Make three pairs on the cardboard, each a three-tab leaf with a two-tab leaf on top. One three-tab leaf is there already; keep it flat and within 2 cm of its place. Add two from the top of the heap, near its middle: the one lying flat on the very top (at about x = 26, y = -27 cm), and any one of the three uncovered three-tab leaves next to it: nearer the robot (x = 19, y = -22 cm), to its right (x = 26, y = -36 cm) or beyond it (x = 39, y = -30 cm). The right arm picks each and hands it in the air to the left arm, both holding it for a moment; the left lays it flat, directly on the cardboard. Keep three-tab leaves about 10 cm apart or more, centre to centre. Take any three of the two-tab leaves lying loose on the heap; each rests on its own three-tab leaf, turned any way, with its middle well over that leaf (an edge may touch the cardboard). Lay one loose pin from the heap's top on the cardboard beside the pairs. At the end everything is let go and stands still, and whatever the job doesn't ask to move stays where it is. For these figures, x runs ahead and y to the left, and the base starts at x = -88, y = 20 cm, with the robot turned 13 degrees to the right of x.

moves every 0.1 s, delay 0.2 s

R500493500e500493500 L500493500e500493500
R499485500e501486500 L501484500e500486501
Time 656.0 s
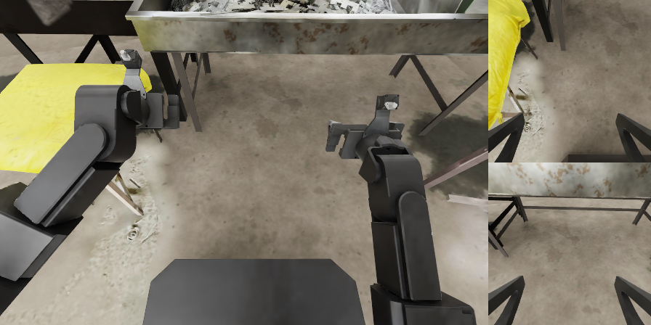C559 R564599339500538593600499500099e574608222 L450594341499579562600501500099e401582260

R499478500e501479500 L501478500e500479501
R499473500e501474500 L501473500e500474500
R499468499e501469500 L500469500e500470500
R499464499e501466500 L501465500e500466500
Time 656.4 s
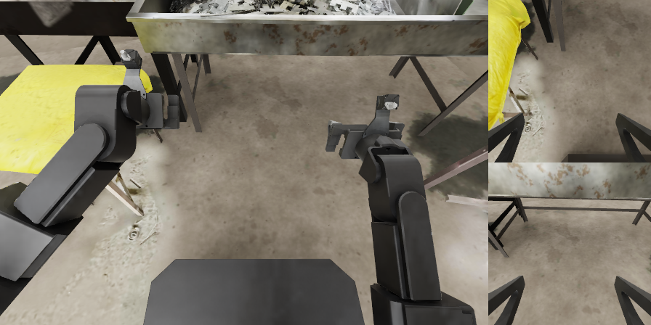C559 R564598339500538593600499500099e574607222 L450594341499579562600501500099e401582260

R499462500e500462500 L500462501e500462500
R499456501e499458500 L500458502e500459499
R499454502e499454499 L501457500e501457496
R499455502e499452498 L502461499e502458494
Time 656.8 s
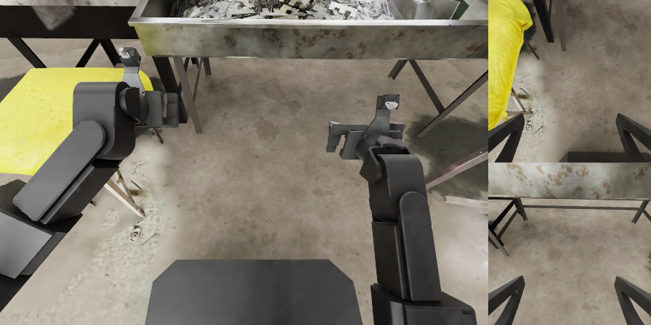C559 R561600336499540592600499501099e573609220 L446595337498579561600501503099e399583256

R499463502e499455496 L502468500e503462492
R499470502e499458495 L501474500e504467490
R499474501e499461494 L501478499e504470490
R500478500e499464494 L501480499e504473491
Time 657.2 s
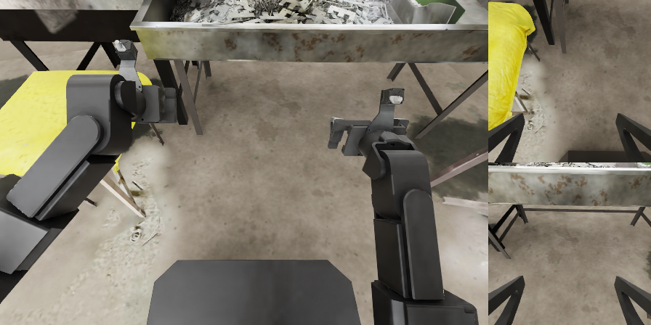C559 R562598338500538592600500500099e572610223 L447593341498579562600501501099e398583261

R500481500e499467495 L501483498e504475492
R499485500e499470495 L501482498e503477494
R499487499e499473495 L500482500e503478495
R500487498e500476495 L500484500e503480497
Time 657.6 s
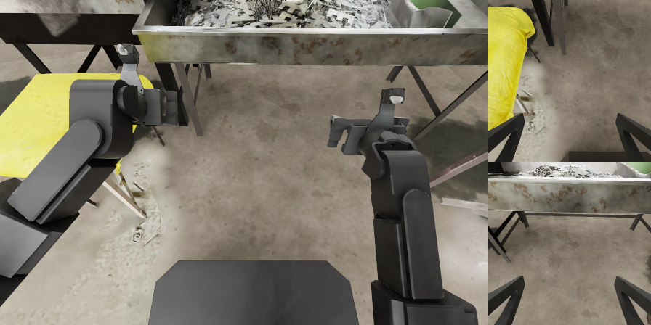C560 R562595336500536593600499500099e573607219 L448591337499578562600502500099e399580257

R500486498e500479496 L500485500e502482498
R500486499e500482498 L500485501e501484499
R500488500e500485499 L500488501e501487499
R500490500e499488499 L501491500e501490499
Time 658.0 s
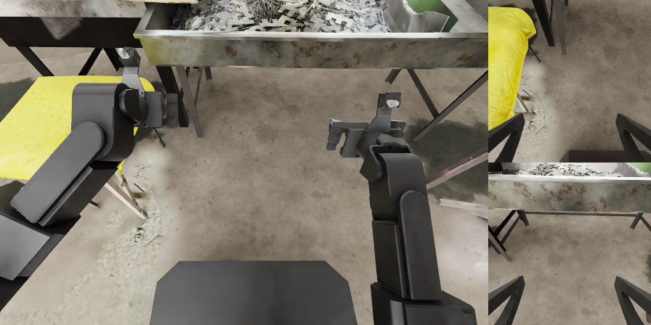C559 R564597336500537593600499500099e575607219 L449592338498578562600501501099e401581257

R500493500 L501493500
R500496500 L501496500
L501499501
hold
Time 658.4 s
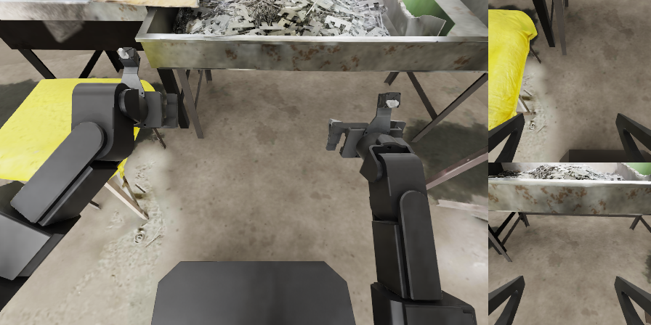C559 R563597337500537593600499501099e574608220 L448593338498578562600501501099e400581257

hold
R499499500500499498462 L501499501500502501463
R500499500499498496462 L501498501500504503463
R501497500498496491477 L499496499499509506476
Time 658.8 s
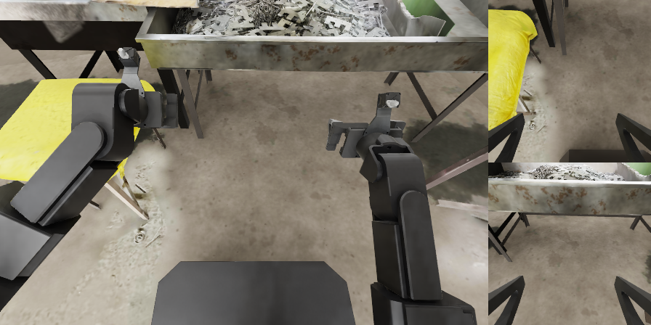C559 R563598337500537593600499501099e574608220 L448593338498578562600501501099e400581257

R502495501497494486500 L499494499498513509500e478472510
R501491502496491481500 L494489500498517514500e471459514
R500487504495489477500 L493485500498522518500
R500479507496486474500 L495485498497526519500
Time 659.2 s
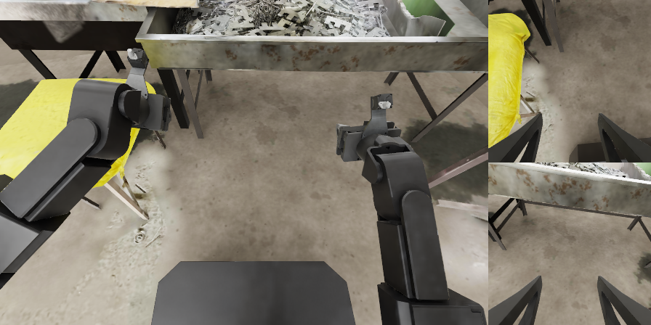C559 R563600336499542591599490506061e577607220 L449594337501581559599506490060e397577258

R500477506496484473500 L496486497496528519500
R500478506496482473500 L494485498497528519500e478450512
R500479505496482474500 L493484499497527518500e481449512
R500480505496481475500 L490485499497528519500
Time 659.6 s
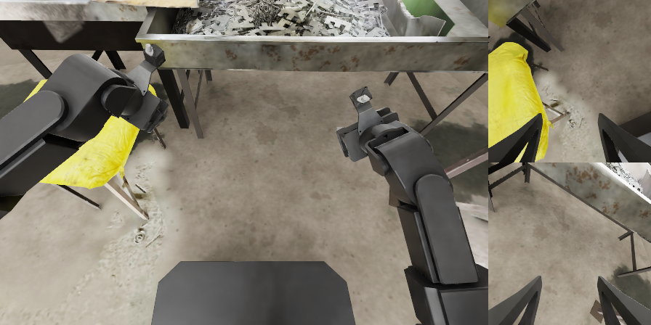C559 R563598336499555583584456531061e594601230 L449588337502584553580531448060e386560264

R499481505495480476500 L491488500496527517500
R501482505495480476500 L491489500496527516500
R501482506496480476500 L490488501497527516500e495461510
R501486505494479477500 L490488501496527516500e497460511
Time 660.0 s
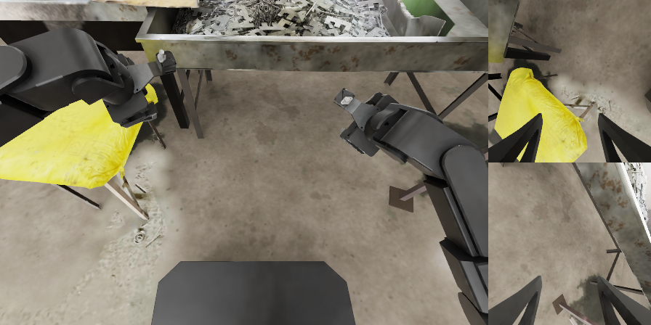C559 R563594336498565576552436556061e609590242 L448583335503588548540543419060e381544268

R502487505494478478500 L489487500496528516500
R506488507494479478500 L491488501496528513500
R507490506493479478500 L493489500496528513500
R506489507494478479500 L494487501496528512500
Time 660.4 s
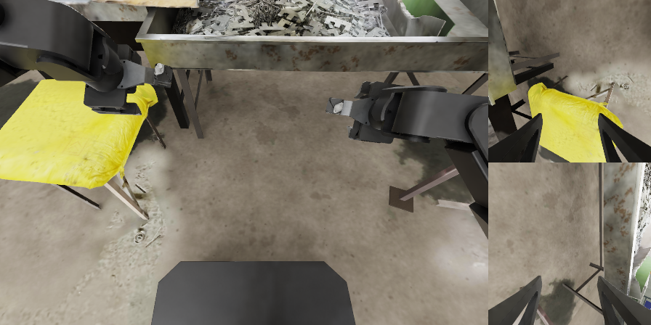C559 R561590336495573569508432573061e618577256 L446578334503591541490541410060e381531273

R506490506493478480500 L497487502496530511500e509478515
R507490506493478481500e511452531 L497487503498530511500e510484515
R506490507493477482500e508451530 L496486501497530511500
R511489506494476481500 L500486500497531510500
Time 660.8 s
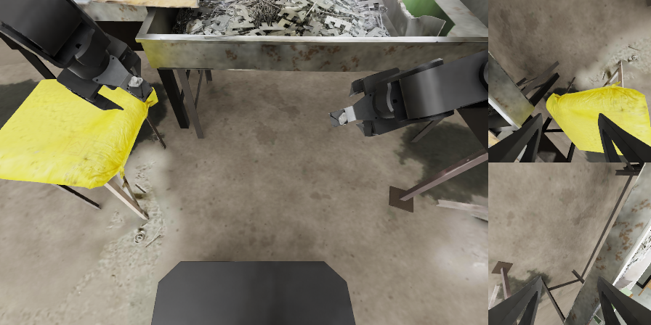C559 R560587337494581558464444574061e622563268 L444573333504594533445530422060e383523277

R508489507495476483500 L504480498498532508500
R501490505494475486500e505438525 L505480488496538510500e509417496
R501484503495472485500e506410525 L499487482495540513500e511419491
R506484498495471485500 L488491483495537514500
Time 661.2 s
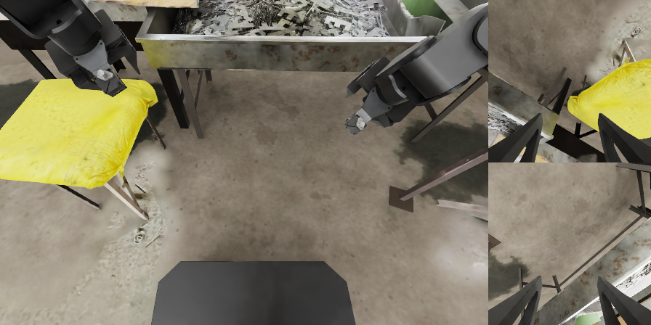C559 R561586338494589546428464559061e623546279 L444568336508595529416522451060e386509280

R509489497494471483500 L486493485495532512500
R509492495493471484500 L490495488495531509500
R507492497494471486500 L491493489495531508500
R506492497494471488500 L490489495498530506500e489501486
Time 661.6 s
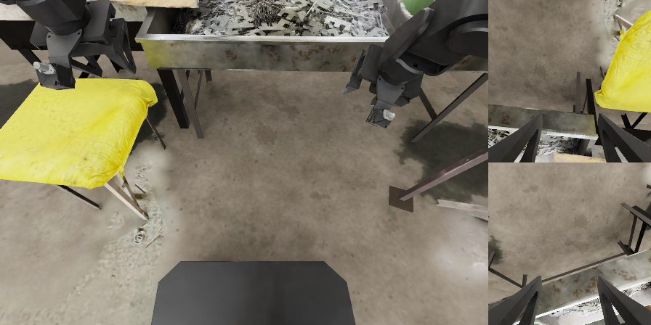C559 R561581340492593536405482525061e622513287 L444562333507598521400507504060e389486276

R503492498494470490500 L489489497497529505500e485510487
R502491502494471491500 L490490499496528502500
R505491506494472492500 L491489502498529503500
R506490508496475493500e501496498 L491487504500526502500
